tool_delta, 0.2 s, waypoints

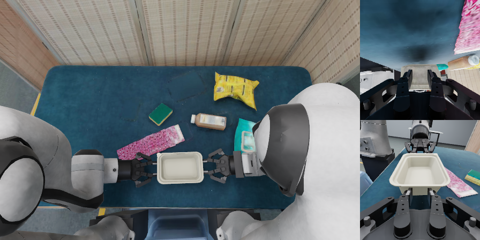R 85 799 119, -93 36 0, -4 -12 99, 30. L -105 798 110, 90 43 9, -5 -12 99, 30. Camera 867, -1 93 38, 100 1 0

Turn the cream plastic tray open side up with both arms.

R491497509505496508500 L507500509505504491499
